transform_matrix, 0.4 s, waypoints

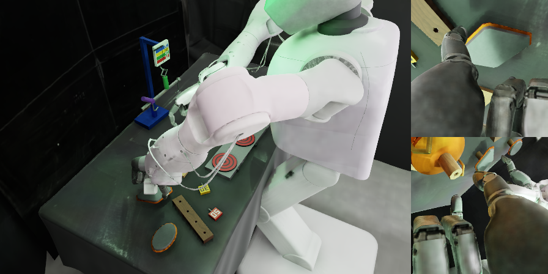R 430 154 137, -11 61 -78, -99 -14 3, 31, tips -45 -76 199, -42 -115 198, -24 -79 95, -4 -82 90, 15 -87 80. L 416 395 70, 9 24 -97, 94 -34 0, 92, tips -60 47 196, -60 156 196, -25 78 98, -4 80 93, 15 85 83. Camera -16 879 870, 32 -66 -68, -90 -43 -2
right matrix: 0.091 -0.990 -0.109 0.430 -0.779 -0.139 0.612 0.154 -0.621 0.029 -0.784 0.137; gripper: 0.031; thumb: -0.045 -0.076 0.199; index: -0.042 -0.115 0.198; middle: -0.024 -0.079 0.095; ring: -0.004 -0.082 0.090; little: 0.015 -0.087 0.080
left matrix: 0.325 0.941 0.092 0.416 0.909 -0.338 0.244 0.395 0.261 0.004 -0.965 0.070; gripper: 0.092; thumb: -0.060 0.047 0.196; index: -0.060 0.156 0.196; middle: -0.025 0.078 0.098; ring: -0.004 0.080 0.093; little: 0.015 0.085 0.083

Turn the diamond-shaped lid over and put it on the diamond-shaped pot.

right matrix: 0.047 -0.988 -0.150 0.431 -0.748 -0.134 0.650 0.148 -0.662 0.082 -0.745 0.159; gripper: 0.034; ring: -0.004 -0.081 0.090
left matrix: 0.325 0.941 0.091 0.416 0.908 -0.337 0.250 0.395 0.266 0.002 -0.964 0.062; gripper: 0.094; thumb: -0.060 0.048 0.197; index: -0.060 0.155 0.196
